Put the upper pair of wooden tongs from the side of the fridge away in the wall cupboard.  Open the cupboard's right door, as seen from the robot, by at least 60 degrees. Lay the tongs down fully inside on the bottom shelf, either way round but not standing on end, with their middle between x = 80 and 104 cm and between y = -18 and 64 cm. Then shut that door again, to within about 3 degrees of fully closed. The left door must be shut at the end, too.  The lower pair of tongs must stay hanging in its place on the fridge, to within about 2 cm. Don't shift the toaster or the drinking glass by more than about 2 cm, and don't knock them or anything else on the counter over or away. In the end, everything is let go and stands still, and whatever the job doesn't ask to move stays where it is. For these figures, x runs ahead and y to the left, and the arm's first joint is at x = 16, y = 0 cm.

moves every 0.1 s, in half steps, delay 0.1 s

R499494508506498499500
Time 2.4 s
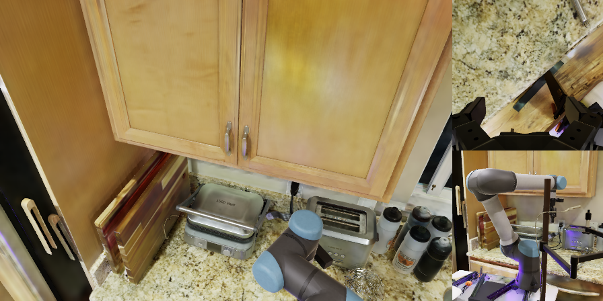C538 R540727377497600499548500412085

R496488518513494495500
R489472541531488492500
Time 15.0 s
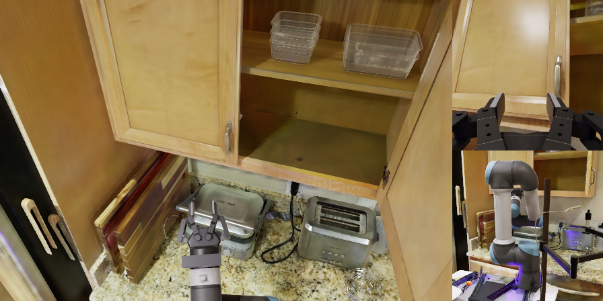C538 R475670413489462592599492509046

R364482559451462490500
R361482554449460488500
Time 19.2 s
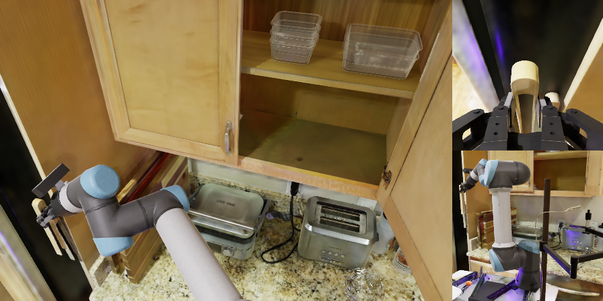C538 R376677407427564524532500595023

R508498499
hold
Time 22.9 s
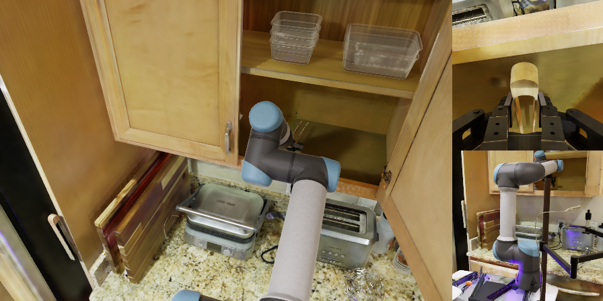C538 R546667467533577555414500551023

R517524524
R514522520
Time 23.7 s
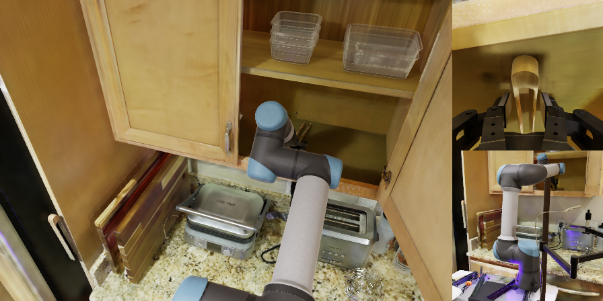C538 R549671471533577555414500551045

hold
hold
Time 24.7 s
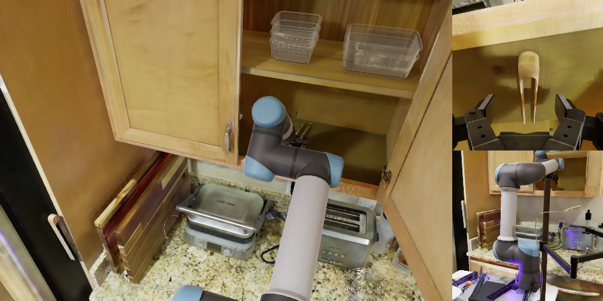C538 R546662463534575556414500551064

R455492354530500481517
R463496355537500478508
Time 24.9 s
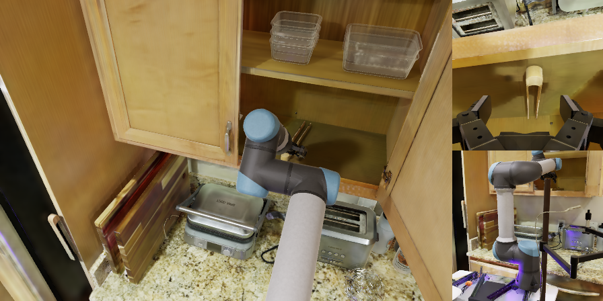C538 R541660448538568563414500552074

R485508369545498473510
R503514386552498470500
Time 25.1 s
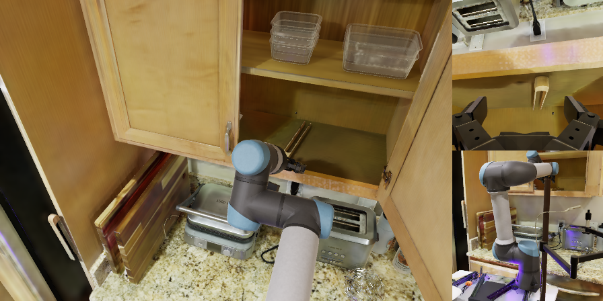C538 R539661438542559569414500552081

R525522410554498468500
R531524423554500468500
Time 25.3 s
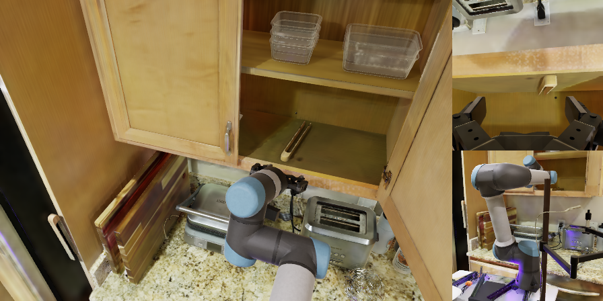C538 R540663426547537580414500551084

R536526434552498470500
R534526435552498470500
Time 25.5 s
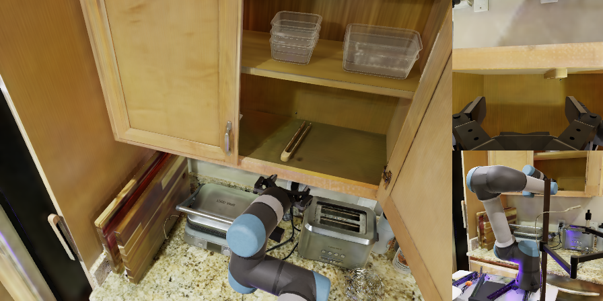C538 R543664422549523584414499551084

R533526437548498471500
R533526439547498473500
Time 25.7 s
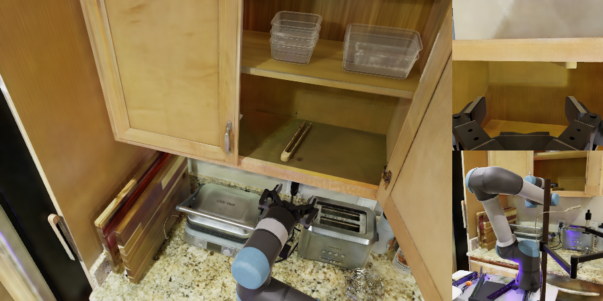C538 R547667414550499587413500550084

R535526442545498475500
R537524442545498477500
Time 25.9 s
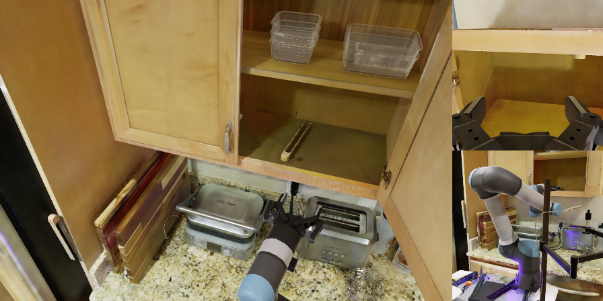C538 R550669409548482586413499549084

R537524442543498481500
R539524440542498483500
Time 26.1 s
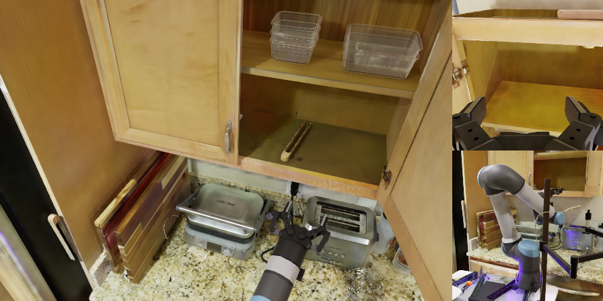C538 R553671403546466582413499548084

R541524438542496483500
R544522435544496483500
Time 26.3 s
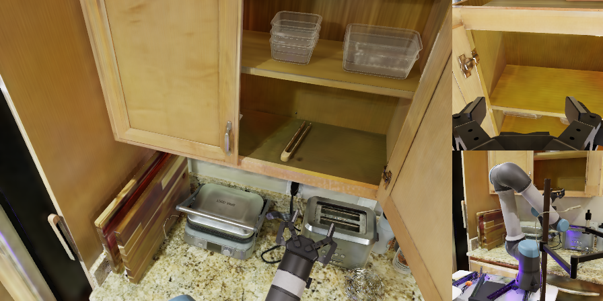C538 R557673398543452577412497547084

R553524426548494481500
R560524418552492482500
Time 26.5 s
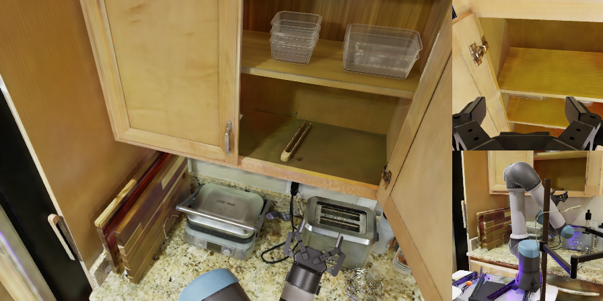C538 R561675391538439569411495545084

R576526402561488481500
R583526389567486482500
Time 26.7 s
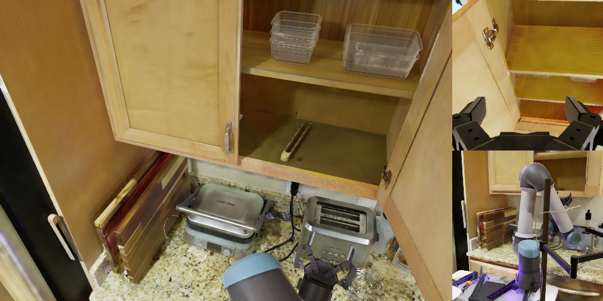C538 R567677383532425558409493541084

R594526382568486484500
R596526386564486483500
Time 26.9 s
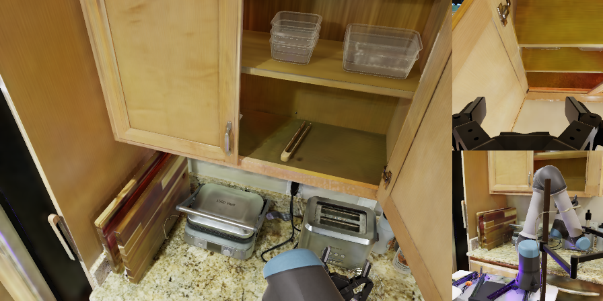C538 R574679374526415545407491537084

R607520414550490488500
R614514439535492490500
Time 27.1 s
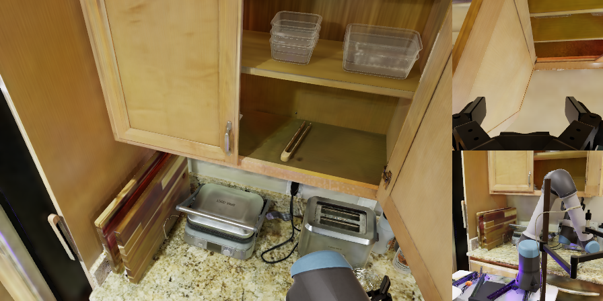C538 R585681362519405524405489529084

R618502471516496498500
R616498487506498499500
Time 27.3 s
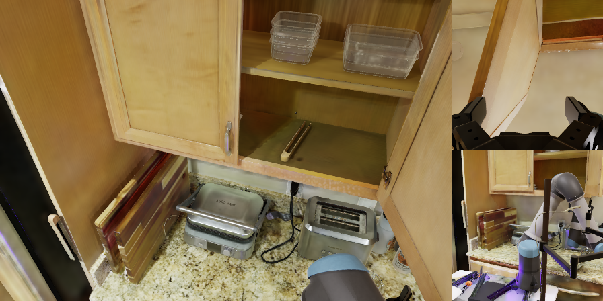C538 R596682359517403518404489527084

R581464499
R546434499
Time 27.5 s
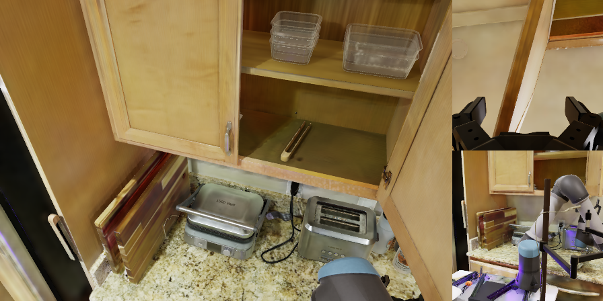C538 R605681359517403518404488527084

R512430499
R502448500
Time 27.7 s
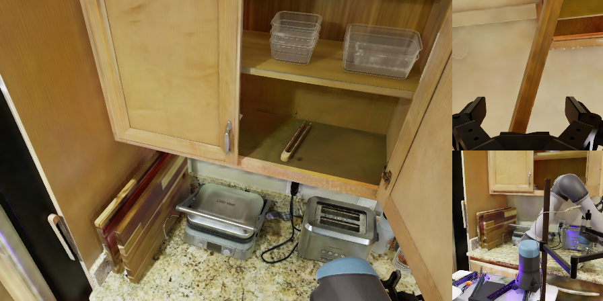C538 R607673359517403518404488527084

R496476500
R498488500
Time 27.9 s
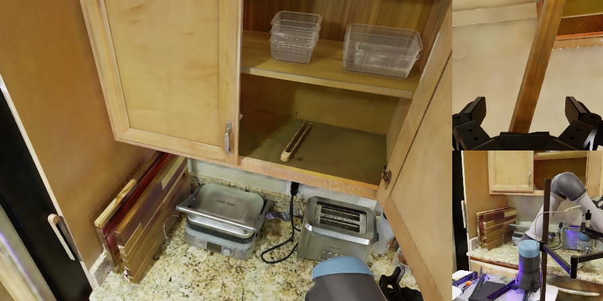C538 R607670359517403518404488527084

hold
hold
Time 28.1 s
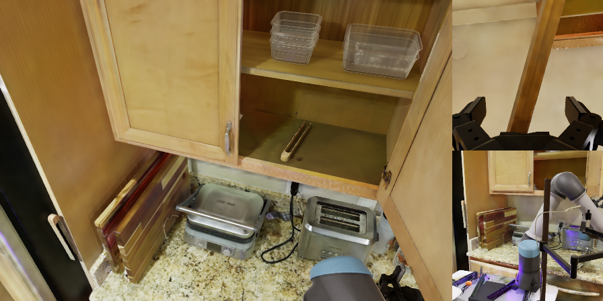C538 R607670359517403518404488527084

hold
R488498501
R474496499
R450494496
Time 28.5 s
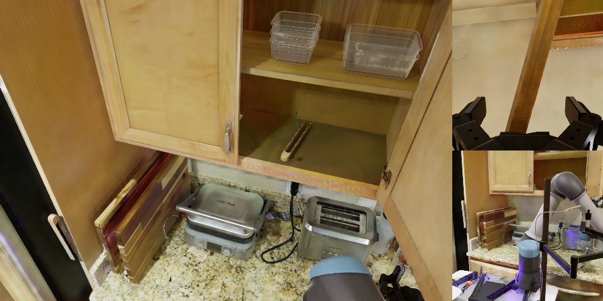C538 R605670358517403518404488527084

R436494495
R406496479502506502500
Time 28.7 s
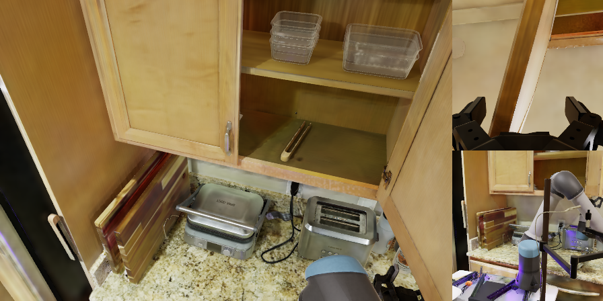C538 R601670358517403518404488527084

R384496462504510502500
R360496456504516500500
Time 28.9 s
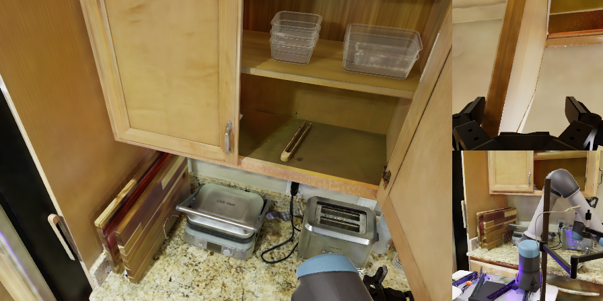C538 R590669355519403516406486530084

R356498459502518500500
R352500471500524500500
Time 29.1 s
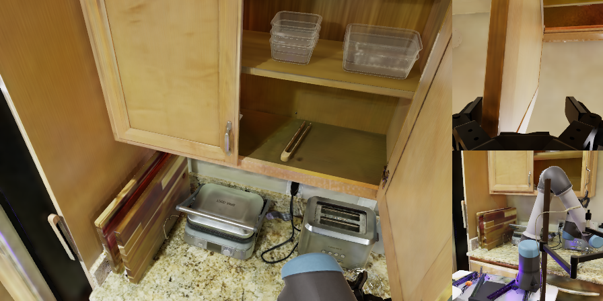C538 R577669351520403515407486535084

R351500481498528498500
R352500509496526496500
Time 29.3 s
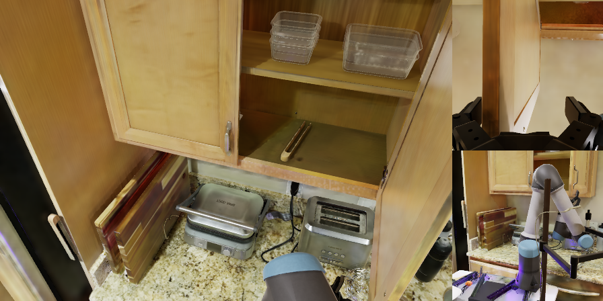C538 R567669349521403514410486541084

R354502529495522495500
R362502560493516495500
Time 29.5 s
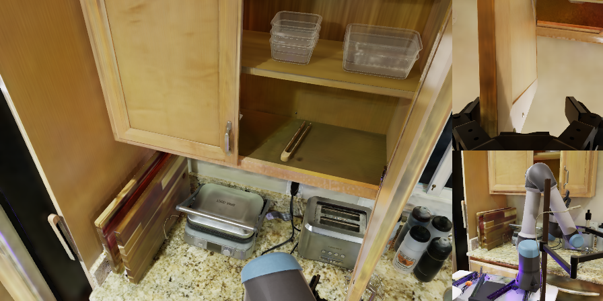C538 R553669350521403513413488548084

R370504576491512495500
R382504595488504497500
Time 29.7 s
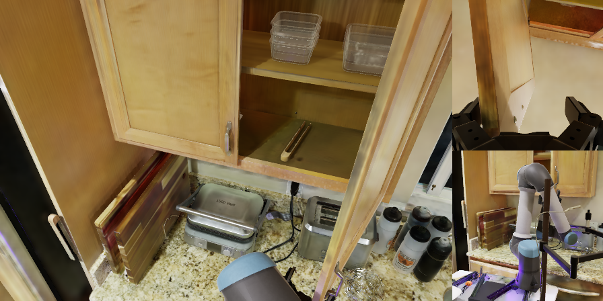C538 R538669358519403515416492554084

R390504600486498500500
R400502611484490502500
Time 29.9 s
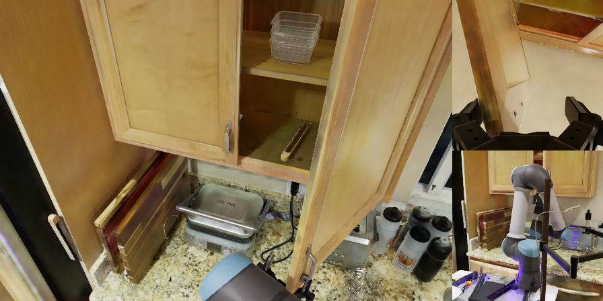C538 R530670365519404518416494554084

R406504618481484504500
R417504627479478506500
